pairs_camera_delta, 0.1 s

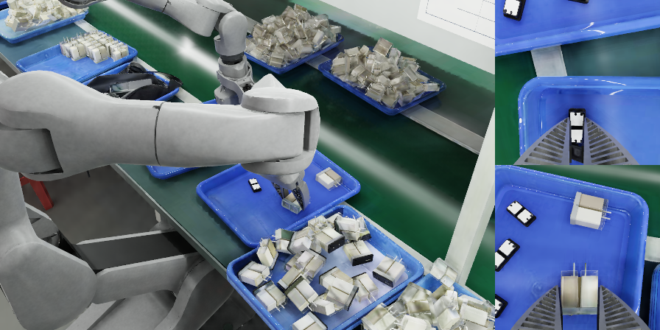R 109 79 1293, 26 55 79, 76 38 -52, 46. L -16 -76 1491, 8 74 66, -88 36 -30, 14. Camera 910, -1 -77 -64

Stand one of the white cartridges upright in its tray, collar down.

R: position x=+0 y=-2 z=-1 rotation rx=+0.0 ry=+0.0 rz=-0.1 grip=-6 | L: position x=+0 y=-1 z=-3 rotation rx=+0.0 ry=-0.1 rz=+0.1 grip=-5
